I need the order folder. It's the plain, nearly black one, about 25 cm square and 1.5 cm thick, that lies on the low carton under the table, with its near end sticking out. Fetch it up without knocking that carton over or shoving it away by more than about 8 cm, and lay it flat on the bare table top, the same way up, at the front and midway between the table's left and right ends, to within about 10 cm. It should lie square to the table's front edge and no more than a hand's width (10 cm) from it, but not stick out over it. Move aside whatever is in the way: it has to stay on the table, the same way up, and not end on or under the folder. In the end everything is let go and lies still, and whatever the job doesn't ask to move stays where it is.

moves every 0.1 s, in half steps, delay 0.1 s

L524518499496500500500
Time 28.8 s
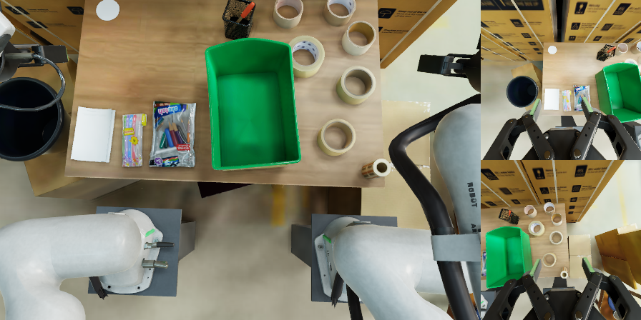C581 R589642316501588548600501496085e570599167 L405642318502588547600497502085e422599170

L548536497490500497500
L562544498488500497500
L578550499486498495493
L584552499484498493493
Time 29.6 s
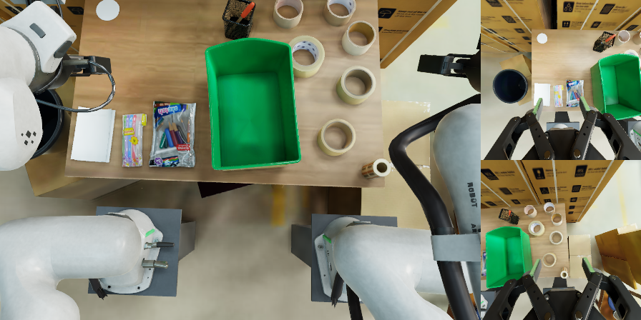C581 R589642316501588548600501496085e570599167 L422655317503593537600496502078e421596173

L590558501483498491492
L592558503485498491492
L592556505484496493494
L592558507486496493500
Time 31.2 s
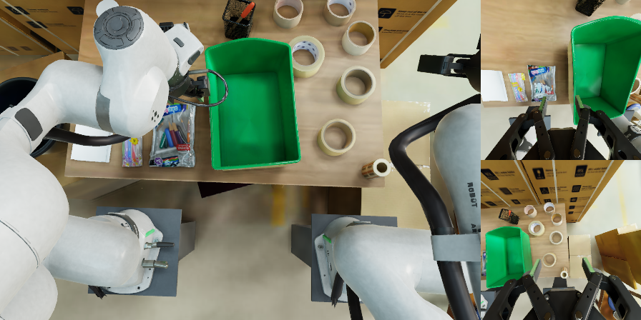C581 R589642316501588548600501496085e570599167 L466688313510599506599490505058e421575207

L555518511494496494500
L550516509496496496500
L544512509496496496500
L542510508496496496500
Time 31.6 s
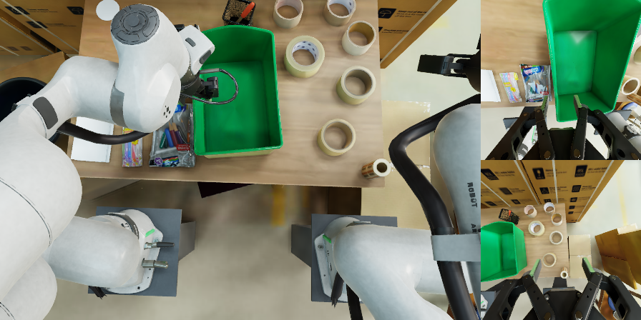C581 R589642316501588548600501496085e570599167 L471692313511599503599489506055e423573213

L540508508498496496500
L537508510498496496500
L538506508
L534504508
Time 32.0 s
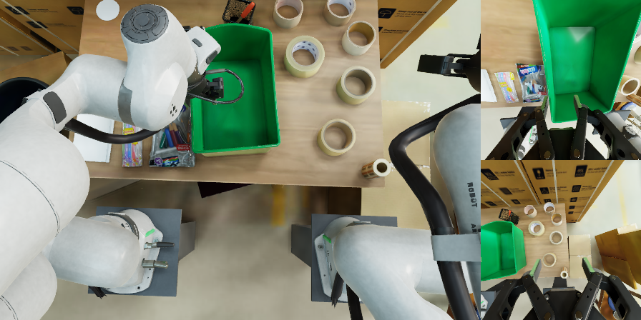C581 R589642316501588548600501496085e570599167 L473694313511599501599489507055e424573217

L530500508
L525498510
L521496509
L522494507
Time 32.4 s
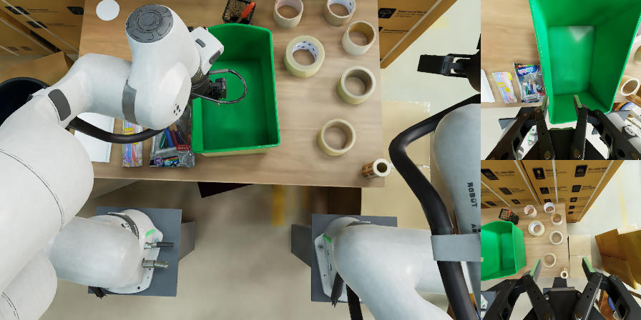C581 R589642316501588548600501496085e570599167 L474694314511599501599489507055e424573218

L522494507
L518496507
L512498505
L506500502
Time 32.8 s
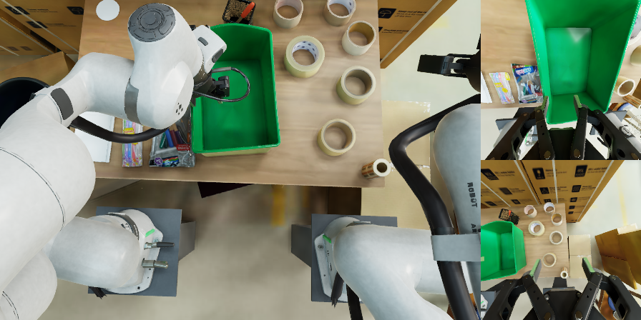C581 R589642316501588548600501496085e570599167 L477694314512599501599488508055e424572219

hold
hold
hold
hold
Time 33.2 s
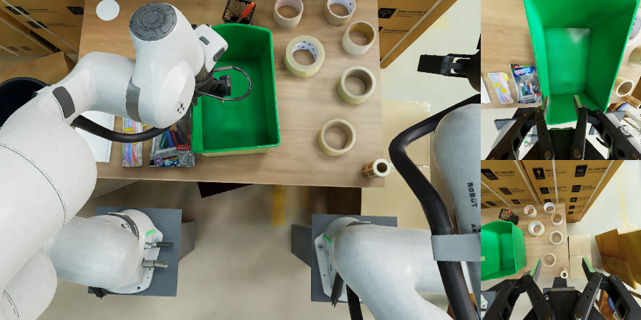C581 R589642316501588548600501496085e570599167 L477694315513599501599487508055e424572220

L496500502
L494500504
L471500522
L447502541
L426502558
L422520561
L428536558
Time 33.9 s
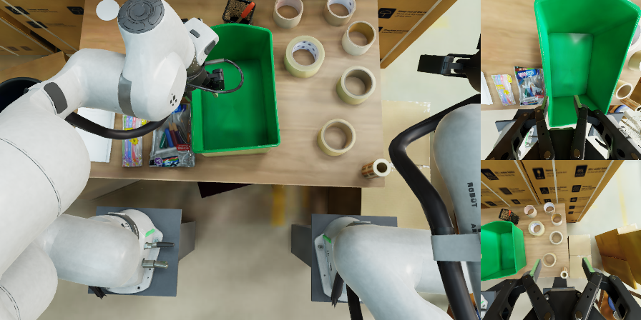C581 R589642316501588548600501496085e570599167 L472694319514599502598486511055e424572222

L450534539498506502500
L469542524498508502500
L483544515500508504500
L487544511500508504500
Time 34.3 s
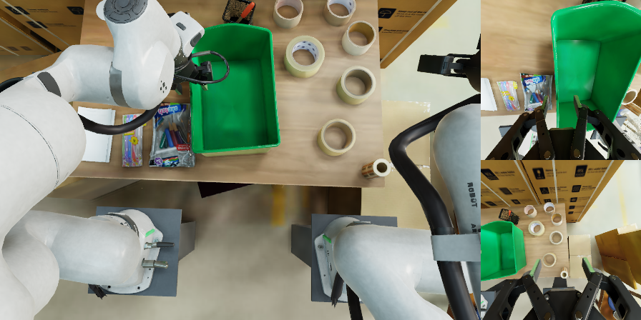C581 R589642316501588548600501496085e570599167 L467699324514599501598486512055e425572228

L490540507500508504500
L490536505500508504500
L490530503502508504500
L490524503502508502500
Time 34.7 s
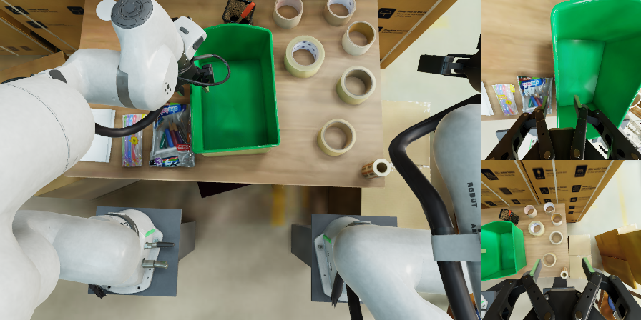C581 R589642316501588548600501496085e570599167 L467704325514599501598486512055e426572234

L490522503502508502500
L488522501502508502500
L490522499502508502500
L490516499502508502500
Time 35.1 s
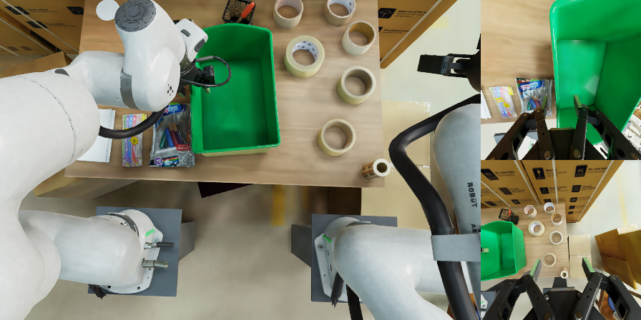C581 R589642316501588548600501496085e570599167 L467707325514599501598486512055e426572237

L488512497502508502500
L488506497502508502500
L488504497502508502500
L488502497502508502500
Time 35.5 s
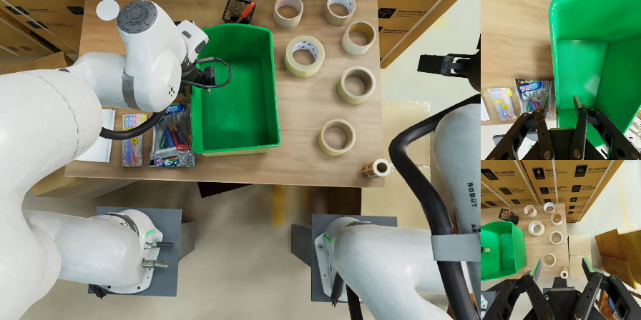C581 R589642316501588548600501496085e570599167 L467709326514599501598486512055e426572239

L488502497502508502500
L488502497502506502500
L488502497
L488502497
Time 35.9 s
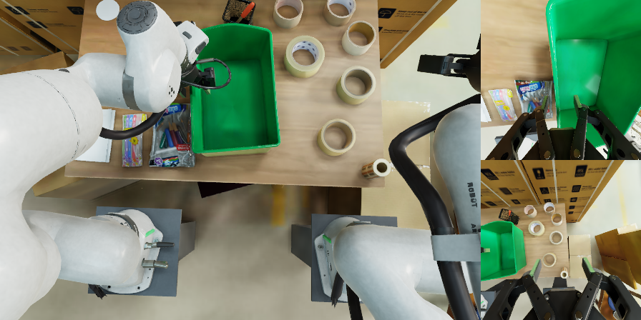C581 R589642316501588548600501496085e570599167 L467709325514599501599486509055e426572239

L490500497
L492498500
L494496500
L496496500
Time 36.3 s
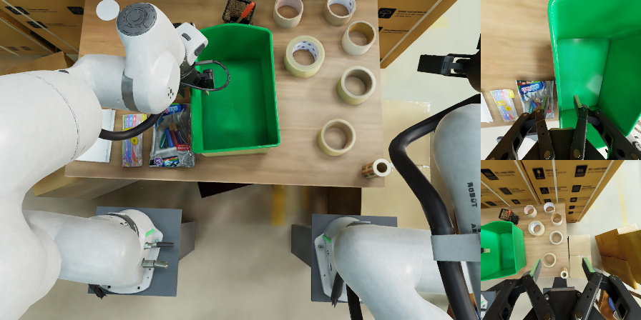C581 R589642316501588548600501496085e570599167 L466710325513599501599486508055e426572239

L498496500
L500496498
hold
hold
hold
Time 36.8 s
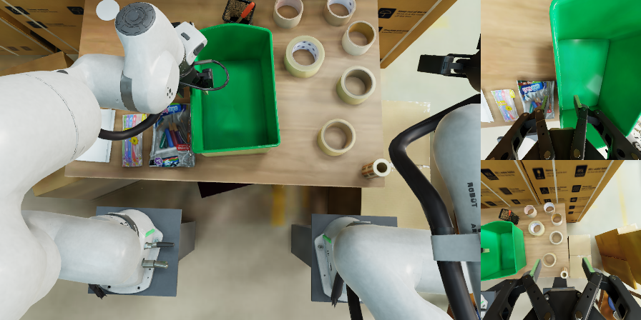C581 R589642316501588548600501496085e570599167 L466709325513599501599487508055e426572238

hold
hold
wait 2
L502500500498500500460
L502500500498500500460
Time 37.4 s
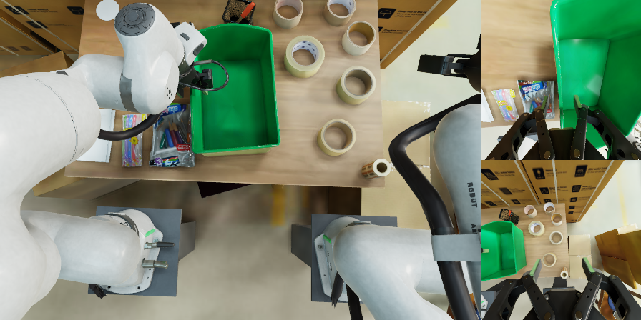C581 R589642316501588548600501496085e570599167 L466709325513599502599487508054e426572238

L502500500498500500460
L502500500498500500460
L502500500498500500465
L502500500498500500474
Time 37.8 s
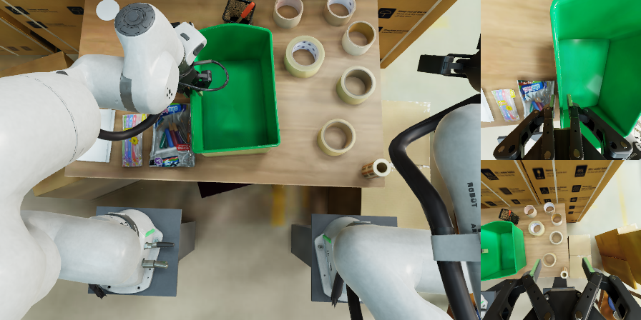C581 R589642316501588548600501496085e570599167 L466709325513599501599487508021e426572238

L502500500498500500483
L502500502500500500492
L502500502500500500495
L502500502500500500495
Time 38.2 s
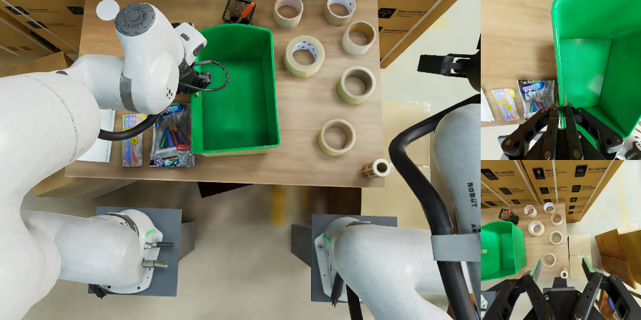C581 R589642316501588548600501496085e570599167 L466709325513599501599487508005e426572238

L502500502500498500495
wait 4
L502486502
L502472502
L500430502500500496495
L498392502503500490495
L496400504505498490495
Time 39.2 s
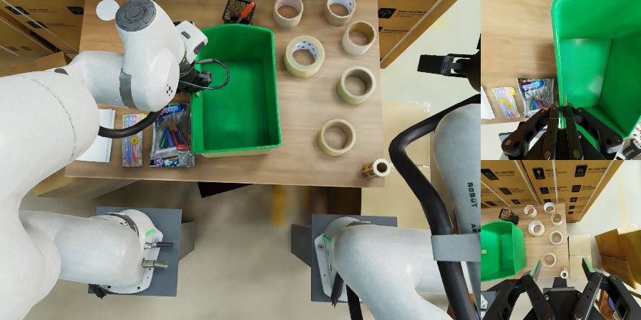C581 R589642316501588548600501496085e570599167 L466707324513599499599487508004e426572236

L496422504507498490495
L498454498504500492495
L500478496502502494495
L500488498502502494495
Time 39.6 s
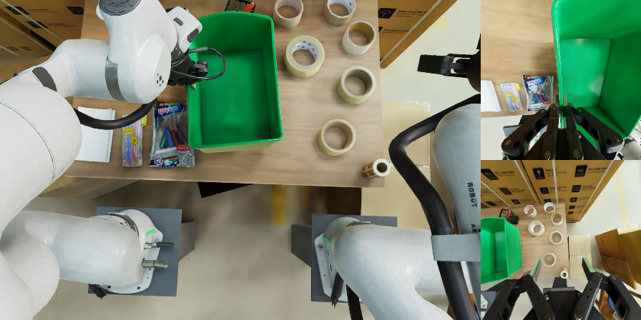C581 R589642316501588548600501496085e570599167 L465697325515599500599485509004e424572228

L500490500502502494495
L500490500502502494495
L500492498
L500494496
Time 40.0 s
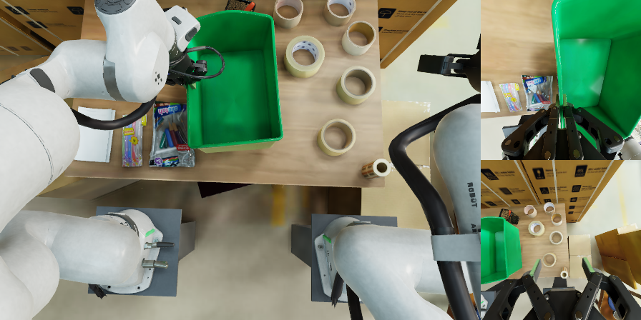C581 R589642316501588548600501496085e570599167 L465696326517599501598483509004e424572227

L500498496
L500500496
hold
hold
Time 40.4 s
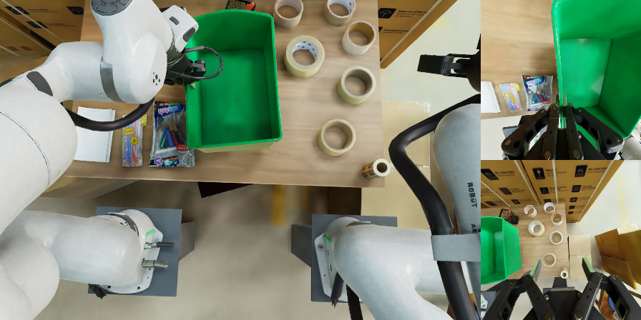C581 R589642316501588548600501496085e570599167 L465695325517598501598483508004e424572226

hold
hold
hold
hold
